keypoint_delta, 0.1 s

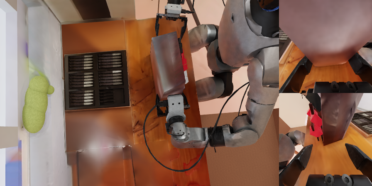R 113 793 343, -11 37 -92, -99 3 13, 82. L 108 790 119, -11 51 85, 99 -1 13, 76. Camera 841, 0 99 16, 100 0 0

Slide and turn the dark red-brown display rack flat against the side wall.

R496497502498503500498500502 L489501510473496495552496511
